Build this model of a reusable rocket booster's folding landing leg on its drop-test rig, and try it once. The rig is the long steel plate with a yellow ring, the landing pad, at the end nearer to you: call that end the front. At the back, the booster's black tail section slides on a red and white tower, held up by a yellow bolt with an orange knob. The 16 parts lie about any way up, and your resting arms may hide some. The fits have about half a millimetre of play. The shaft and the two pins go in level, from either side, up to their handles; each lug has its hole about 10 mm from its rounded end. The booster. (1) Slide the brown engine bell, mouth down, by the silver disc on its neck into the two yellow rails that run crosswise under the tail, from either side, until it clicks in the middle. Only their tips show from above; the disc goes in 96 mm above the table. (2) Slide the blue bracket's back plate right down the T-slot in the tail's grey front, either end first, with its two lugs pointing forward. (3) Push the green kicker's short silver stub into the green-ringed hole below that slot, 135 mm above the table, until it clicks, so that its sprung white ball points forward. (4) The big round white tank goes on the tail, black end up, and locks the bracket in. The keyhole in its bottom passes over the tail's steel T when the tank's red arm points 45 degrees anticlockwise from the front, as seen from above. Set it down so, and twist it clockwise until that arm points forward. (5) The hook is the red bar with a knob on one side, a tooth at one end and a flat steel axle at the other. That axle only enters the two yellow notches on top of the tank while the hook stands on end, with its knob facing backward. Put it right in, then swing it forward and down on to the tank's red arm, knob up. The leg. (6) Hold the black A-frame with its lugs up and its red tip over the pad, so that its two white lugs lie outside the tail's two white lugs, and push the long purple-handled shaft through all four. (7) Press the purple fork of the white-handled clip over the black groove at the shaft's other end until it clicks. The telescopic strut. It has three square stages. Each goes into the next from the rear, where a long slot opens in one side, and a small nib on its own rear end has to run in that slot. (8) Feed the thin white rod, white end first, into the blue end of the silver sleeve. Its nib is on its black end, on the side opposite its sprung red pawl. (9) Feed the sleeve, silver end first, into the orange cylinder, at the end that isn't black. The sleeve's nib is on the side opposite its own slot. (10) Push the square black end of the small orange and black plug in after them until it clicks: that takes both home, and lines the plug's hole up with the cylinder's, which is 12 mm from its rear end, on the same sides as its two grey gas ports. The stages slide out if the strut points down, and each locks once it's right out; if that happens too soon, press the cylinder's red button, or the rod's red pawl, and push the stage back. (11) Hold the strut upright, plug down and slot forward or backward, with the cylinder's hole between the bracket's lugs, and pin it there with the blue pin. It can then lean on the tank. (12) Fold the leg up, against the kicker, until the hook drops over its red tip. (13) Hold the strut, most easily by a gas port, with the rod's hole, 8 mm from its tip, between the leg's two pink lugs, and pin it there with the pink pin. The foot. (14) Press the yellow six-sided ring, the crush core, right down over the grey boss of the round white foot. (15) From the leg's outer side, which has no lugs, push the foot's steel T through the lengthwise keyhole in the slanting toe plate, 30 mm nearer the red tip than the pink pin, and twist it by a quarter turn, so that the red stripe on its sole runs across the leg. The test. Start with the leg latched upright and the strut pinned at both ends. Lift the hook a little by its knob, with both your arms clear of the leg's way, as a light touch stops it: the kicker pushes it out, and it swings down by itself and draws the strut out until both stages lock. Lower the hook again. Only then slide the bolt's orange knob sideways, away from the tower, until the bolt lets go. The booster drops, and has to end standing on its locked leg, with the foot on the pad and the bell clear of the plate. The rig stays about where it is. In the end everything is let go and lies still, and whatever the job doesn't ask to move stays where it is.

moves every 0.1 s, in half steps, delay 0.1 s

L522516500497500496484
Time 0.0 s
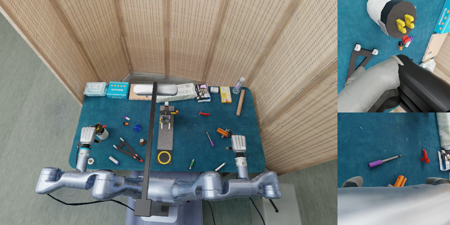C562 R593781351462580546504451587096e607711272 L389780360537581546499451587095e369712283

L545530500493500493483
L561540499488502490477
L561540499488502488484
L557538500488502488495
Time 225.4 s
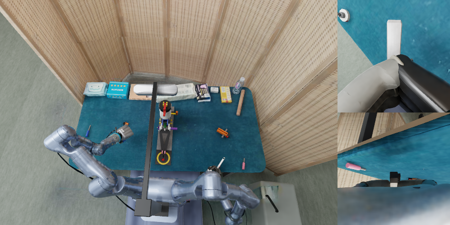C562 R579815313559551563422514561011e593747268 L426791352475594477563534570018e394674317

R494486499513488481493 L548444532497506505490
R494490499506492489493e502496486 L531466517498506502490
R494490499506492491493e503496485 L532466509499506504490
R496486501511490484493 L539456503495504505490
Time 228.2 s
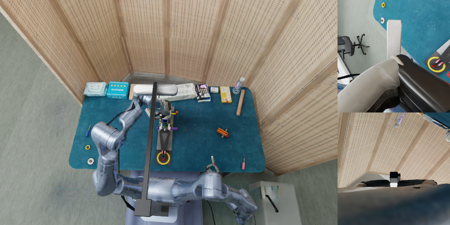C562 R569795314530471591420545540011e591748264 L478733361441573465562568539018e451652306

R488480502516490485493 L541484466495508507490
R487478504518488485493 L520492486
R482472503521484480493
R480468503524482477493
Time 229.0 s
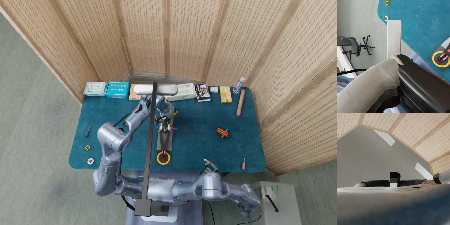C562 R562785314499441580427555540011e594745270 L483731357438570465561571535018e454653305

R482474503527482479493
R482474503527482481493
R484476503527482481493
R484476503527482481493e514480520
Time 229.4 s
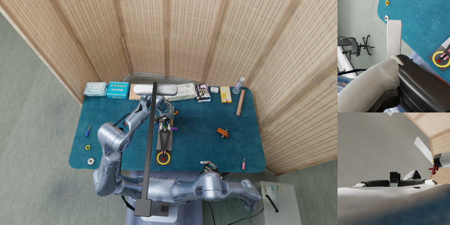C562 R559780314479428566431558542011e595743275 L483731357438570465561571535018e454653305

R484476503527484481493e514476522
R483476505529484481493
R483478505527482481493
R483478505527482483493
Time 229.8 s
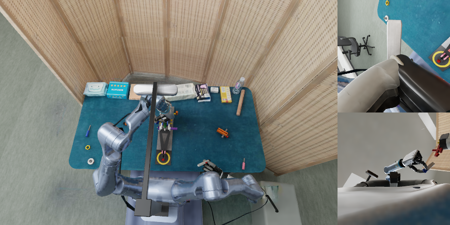C562 R555775314461420546434559546011e598739280 L483731357438570465561571535018e454653305

R483476505529482483493
R483474505529482483493
R481474505527482483493
R479476506528482485493
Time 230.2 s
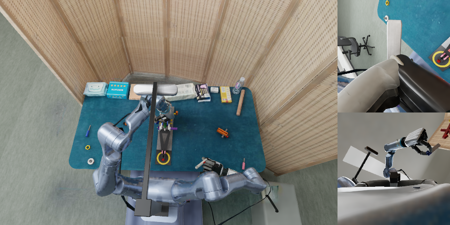C562 R551770315444420520436557551011e599731288 L483731357438570465561571535018e454653305

R479474506530482485493
R479474506530482485493
R479472506528482485493
R487484504517488493493
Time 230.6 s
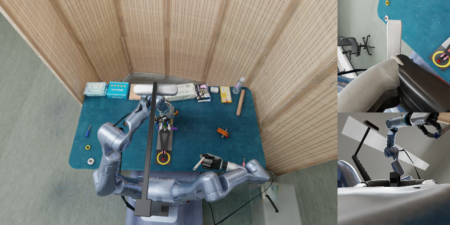C562 R547766316435424498436554554011e600724295 L483731357438570465561571535018e454653305

R487484504515490493493
R484484501519488491493
R485480505517488493493
R490490502510494496493
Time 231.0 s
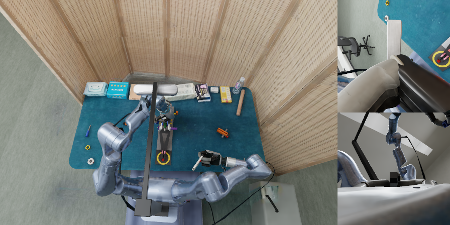C562 R544762316431431481434551556011e600717300 L483731357438570465561571535019e454653305

R492492501510494496493
R490490502511492494493e490482522
R489488504513492496493e488478526
R490488502511492496493
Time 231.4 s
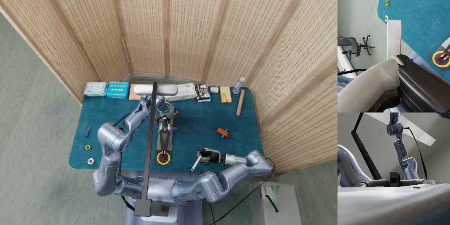C562 R543761317429434474434549556011e599713302 L483731357438570466561571535019e454653305

R490488502511494496493
R494492501506496497493
R498496500
hold
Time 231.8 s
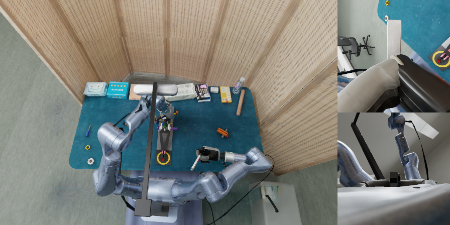C562 R542760317429438468433548557011e598710305 L483731357438570466561571535019e454653305

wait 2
R488490500513492496493
R480480501527484489493
R477474506530480489493
R477474506530480489493
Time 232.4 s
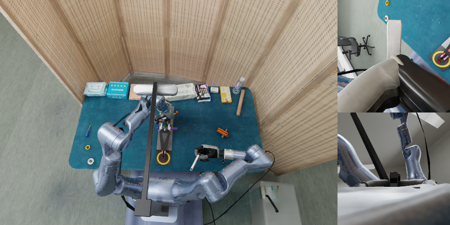C562 R539757317429446455431544557011e596704307 L483731357438570466561571535019e454653305

R475476506530480489493
R475476506530480489493
R476478504530480489493
R476478504530480489493
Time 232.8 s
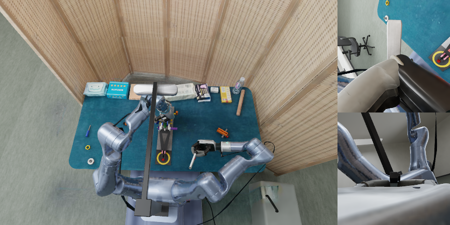C562 R535753318433465435426538556011e592693310 L483731357438570466561571535019e454653305

R474478505530480489493e466444514
R474478505533480490493e462444513
R477478506531480491493
R477478506529480489493
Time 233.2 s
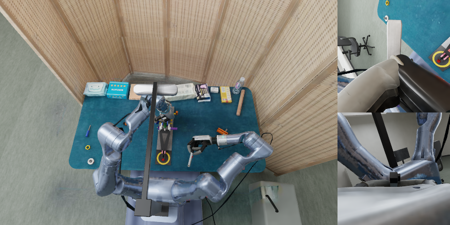C562 R530748319442487420421531553011e586682312 L483731357438570466561571535019e454653305

R476480504531478491493
R476480504531478491493
R476482504531478491493
R476482504531478492493
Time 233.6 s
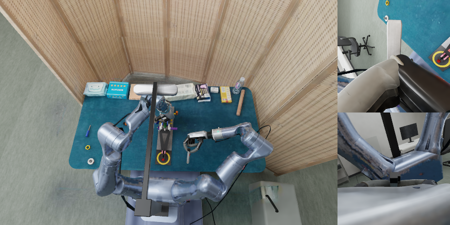C562 R525744320456512411415526546011e580671310 L483731357438570466561571535019e454653305

R476482504531478492493e466460492
R477482506531476491493e464460490
R477482506529478491493
R478486504531478492493
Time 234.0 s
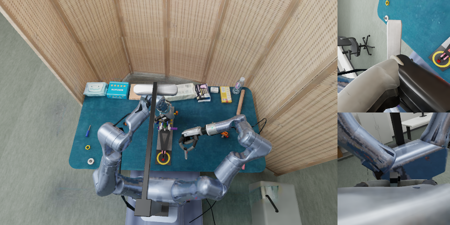C562 R520741322472535410410522537011e574663307 L483731357438570466561571535019e454653305

R478486504531476492493
R478484504531476492493
R479484506531476492493
R478486504529476493493e468472481
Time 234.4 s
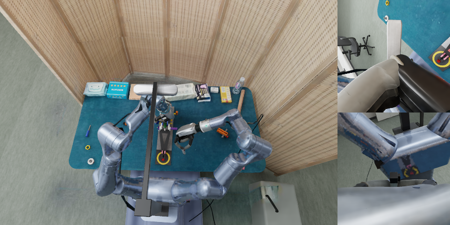C562 R516738323489555417405520526011e570657303 L483731357438570466561571535019e454653305

R479488506529476493493e469474483
R480488503529476493493
R481488505529476493493
R481488505529476493493
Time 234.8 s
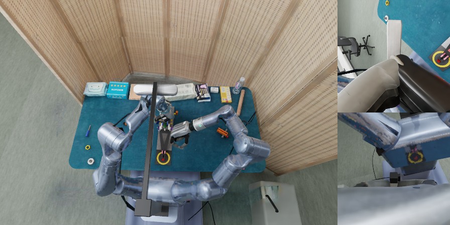C562 R513736324504570428403521515011e566653299 L483731357438570466561571535019e454653305

R481490505529474493493
R480490503529474493493
R481490505530474495493
R483490505530474495493e482484477
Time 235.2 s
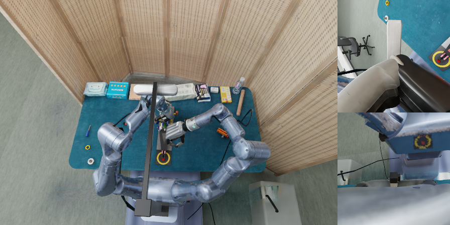C562 R509733325519582447403524502011e564650294 L483731357438570466561571535019e454653305

R483492505529474493493e479484475
R483492505529476493493
R485494507529476493493
R485494505529474493493
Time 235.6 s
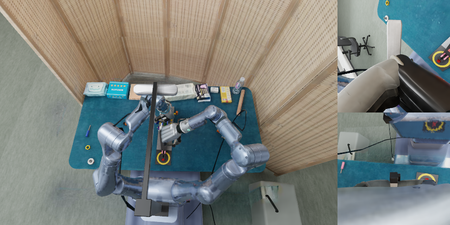C562 R505732327532591473405530489011e562647289 L483731357438570466561571535019e454653305

R483494505529474493493
R483494505528474495493
R485496507528472495493
R487496506527474493493e490492479
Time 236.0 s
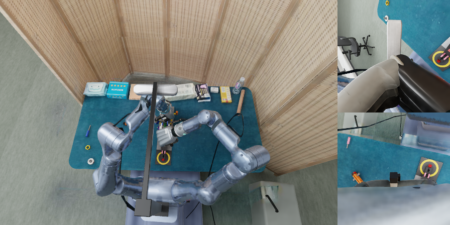C562 R503731328538592495409537480011e562646286 L483731357438570466561571535019e454653305

R487496506529474493493e490492477
R489498506527474493493
R489498506527474493493
R489498506527474493493
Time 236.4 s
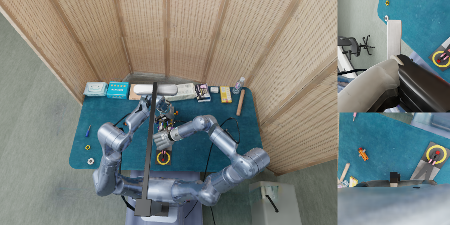C562 R500730330541588525417547470011e561645282 L483731357438570466561571535019e454653305

R489498506527474493493
R489500508527474493493
R489500508529472493493
R491500506529472493493
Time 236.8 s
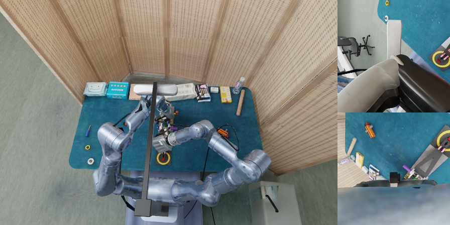C562 R498730331538578549426558466011e562645279 L483731357438570466561571535019e454653305

R491500506527474493493
R493502507527474491493e499498484
R492502510519482495493e494496489
R494502511510492498493
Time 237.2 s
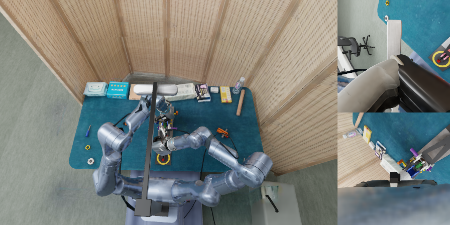C562 R496730332532567567435567465011e563645277 L483731357438570466561571535019e454653305

R492500514506494499493
R494502511506494497493
R494500511506494499493
R495500509506496499493
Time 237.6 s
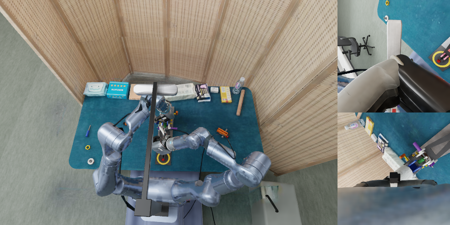C562 R495730335530563572437570465011e562645277 L483731357438570466561571535019e454653305

hold
hold
hold
hold
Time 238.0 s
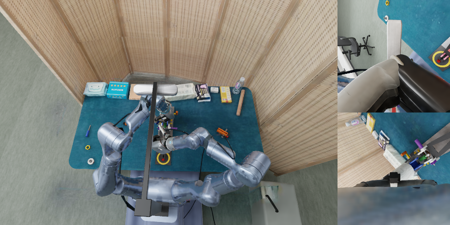C562 R495730336529561573438570466011e561644278 L483731357438570466561571535019e454653305

R498500502501496492493
R499500504503494483493
R497498507504496487493
R495498507
R495498509
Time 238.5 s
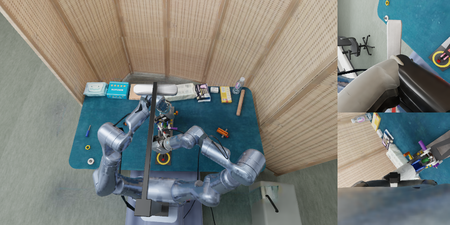C562 R494730336532558575444576465011e557644279 L483731357438570466561571535019e454653305

R495500509
R497500509
R497500509
R499500506
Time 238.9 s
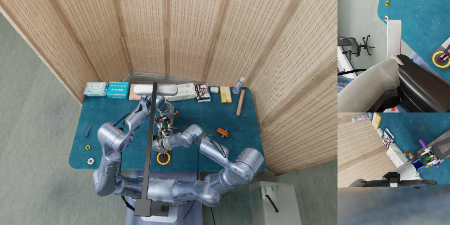C562 R494730338532558575445576465011e556643280 L483731357438570466561571535019e454653305

hold
hold
hold
hold
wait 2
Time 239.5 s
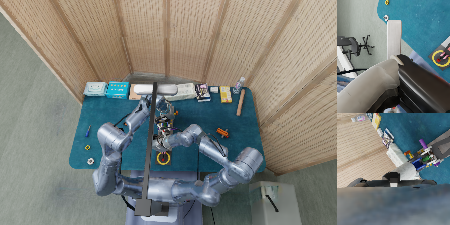C562 R493730338532558575444576465011e556643280 L483731356438571465562571535019e454653305

L499500504
hold
hold
hold
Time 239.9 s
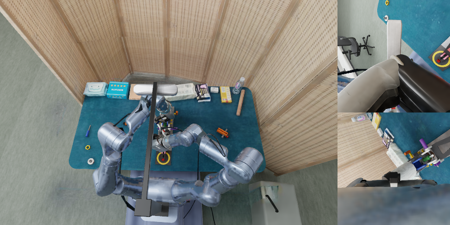C562 R493730338532558575444576466011e555643280 L483731357438570465561571535019e454653305

hold
R490500514
R482500527
R479500532
R478500536 L507500493
R476496537 L510500490
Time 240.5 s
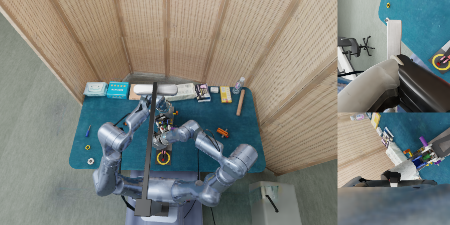C562 R491731342533559574445576464011e551643283 L482731359437570467560571536019e454653306

R480494536 L515500483495500495490
R481494532504502501493e471500509 L517498483495502495490
R488498514e478498500 L503498495
R492500510
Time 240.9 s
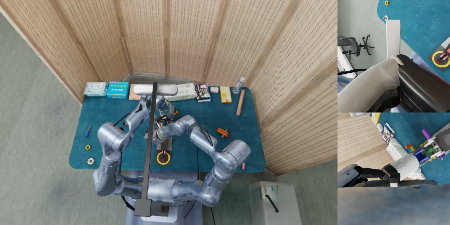C562 R487730349533558575444576466011e546644287 L483731357438570465561571535019e454653306

R492500510
R492500512
R492500512
R492500512
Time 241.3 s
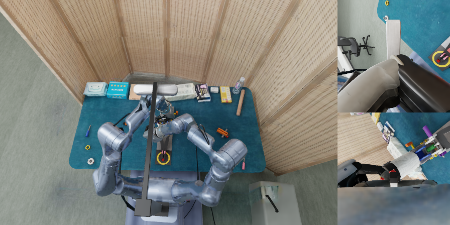C562 R486730351533557575444576466011e544644288 L483731357438571466562571535019e454653305

R493500507
R496500503
hold
hold
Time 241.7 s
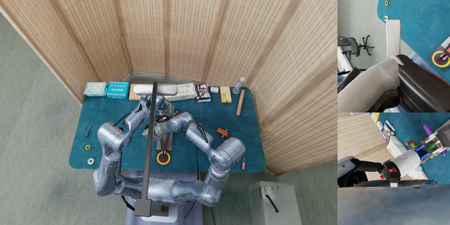C562 R485730352533557575444576466011e543644289 L483731357438571466562571535019e454653305

hold
R498500498500500498524
R498500498500500498524
R500500500500500500514
R502502500500500500505
hold
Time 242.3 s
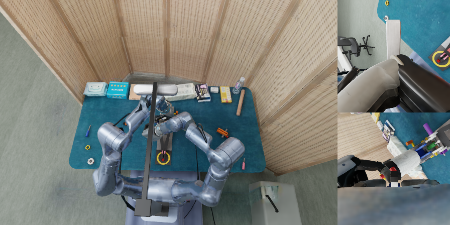C562 R485730352533557575445576466024e542644289 L483731357438571466561571535019e454653305

hold
hold
R490482477
R480466455
R482474467
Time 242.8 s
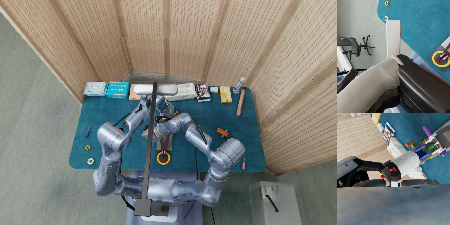C562 R484728349534558574444576466024e542644287 L483731357438571466561571535019e454653305

R494490491
hold
hold
hold
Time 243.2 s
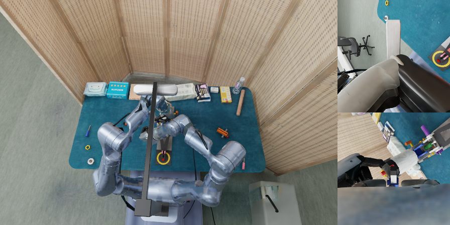C562 R482726347533557575445576466024e542643283 L483731357438571466561571535019e454653305

R507488483501506494500
R516476463500512490500
R537480469502514486500
R560492485501518484500
R562498493499516484500e518500501
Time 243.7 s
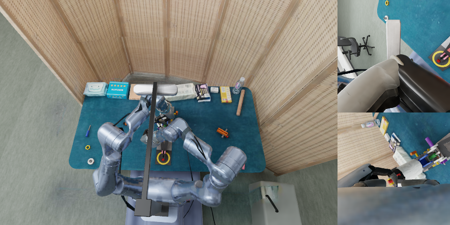C562 R488723341545555570447580472024e543642279 L483731357438571466561571535019e454653305

R560504497499516484506e522502512
R566506505501516484506
R570508506499516484505
R570510508499516484506
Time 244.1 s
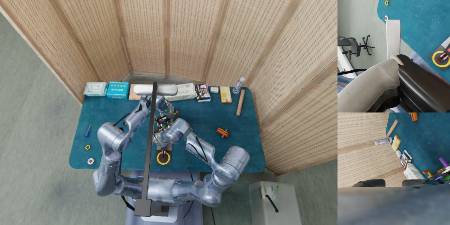C562 R502724341560549563453586478026e545642280 L483731357438571466561571535019e454653305

R569510510499518484506
R569510512499518484505e509502517
R570512516500516486506e510504521
R570514518499516484506
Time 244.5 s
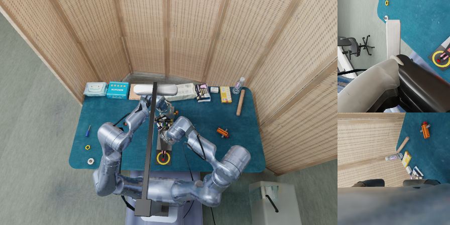C562 R518726344574541554461591484030e545643281 L483731357438571466561571535019e454653305

R568514518499518484505
R567514521499518484506
R569516522498518486506
R567516523498518486505e493506530
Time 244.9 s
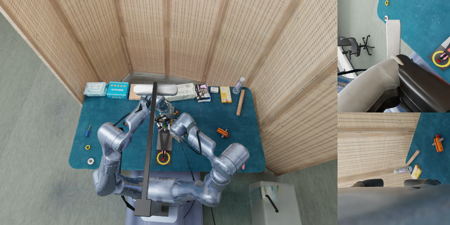C562 R530729348583534545469594487033e544643284 L483731357438571466561571535019e454653305

R568514527499520484505
R564514529499518484505
R564516529499518484505
R564516529499518484500
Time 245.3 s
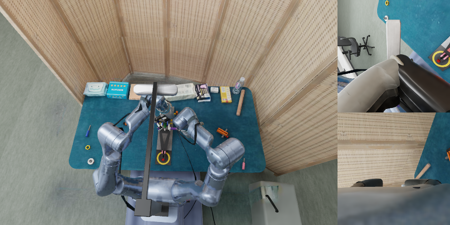C562 R543732353591524533478597490035e541645290 L483731357438571466561571535019e454653305

R564516531500520486500
R562516532500520486500
R563516534499518484500
R563516536499518484500
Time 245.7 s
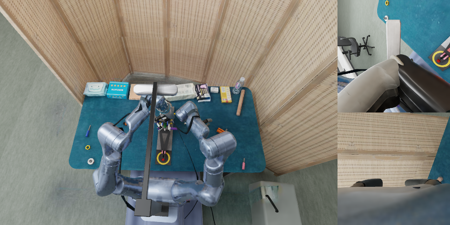C562 R556735360597514520487599492035e536649299 L483731357438571466561571535019e454653305

R563516536500518486500
R561516536498518486500
R558516532498516486500
R552514527500514488500
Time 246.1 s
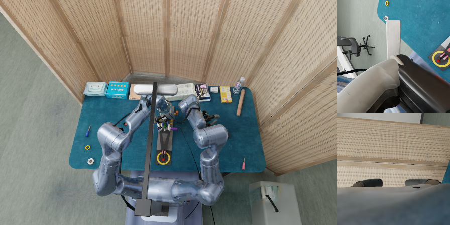C562 R570738368600503506497600493035e532656310 L483731357438571466561571535019e454653305

R538510520498512490500
R531508517499508494500e509526531
R529508513499506496500e512520524
R524506510499506496500
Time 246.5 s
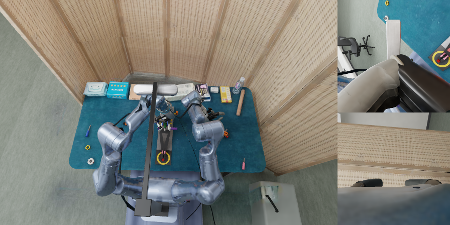C562 R577739372600498499502600493035e532662316 L483731357438571466561571535019e454653305

R518506509
R516504507499504496500
R515504505
R513504506500502498500
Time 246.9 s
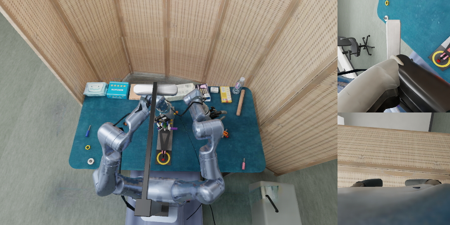C562 R580740373600496497504600492035e533665319 L483731357438571466561571535019e454653305

R515504505500504498500
R514504508
R509504503
hold
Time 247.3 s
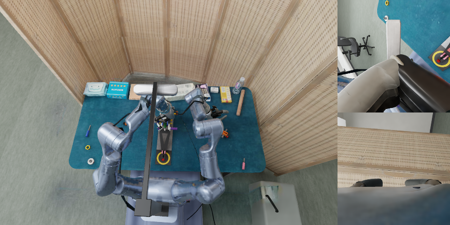C562 R582740375600494495505600493035e533667321 L483731357438571466561571535019e454653305

hold
hold
R504502497500502500500e498504502
R509500494504510499500e501504504
R517496493511518502500e505506505
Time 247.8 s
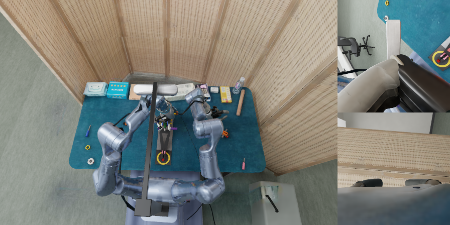C562 R583740374600495493505600493035e533667321 L483731357438571466561571535019e454653305

R525492490515528505500e507504505
R532490486521538506500e509508506
R536490486527544505500e512508508
R536488486532550507500e514510508
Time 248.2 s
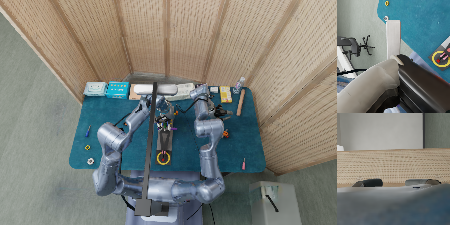C562 R589739371594502467501600508035e535668322 L483731357438571466561571535019e454653305

R537484489536554508500e516510509
R538482495540556507500e518512511
R535482500544558507500e518514511
R532478509548560508500e520514511
